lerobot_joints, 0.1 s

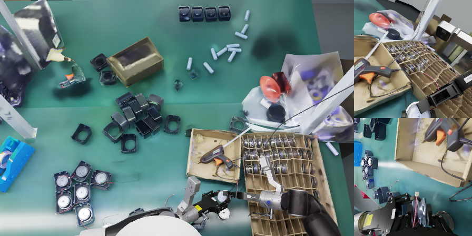R joints -54 75 29 -111 111 48 12, 307 -246 107, 26 73 -63, 5 -66 -75, 26. L joints -26 15 78 -103 -64 14 27, 296 -218 96, 43 -82 -38, -67 -57 47, 45. Camera 76 -25 1269, 43 -3 -90, -3 -100 2
{"right_j1.pos": -53.9, "right_j2.pos": 75.4, "right_j3.pos": 29.3, "right_j4.pos": -111.0, "right_j5.pos": 111.4, "right_j6.pos": 47.7, "right_j7.pos": 12.0, "right_grip.pos": 37, "left_j1.pos": -26.4, "left_j2.pos": 14.9, "left_j3.pos": 77.7, "left_j4.pos": -103.0, "left_j5.pos": -64.0, "left_j6.pos": 13.8, "left_j7.pos": 26.7, "left_grip.pos": 65}

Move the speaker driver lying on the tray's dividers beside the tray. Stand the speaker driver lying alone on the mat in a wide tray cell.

{"right_j1.pos": -53.9, "right_j2.pos": 75.4, "right_j3.pos": 29.3, "right_j4.pos": -111.0, "right_j5.pos": 111.4, "right_j6.pos": 47.7, "right_j7.pos": 12.0, "right_grip.pos": 15, "left_j1.pos": -26.4, "left_j2.pos": 14.9, "left_j3.pos": 77.7, "left_j4.pos": -103.0, "left_j5.pos": -64.0, "left_j6.pos": 13.8, "left_j7.pos": 26.7, "left_grip.pos": 47}
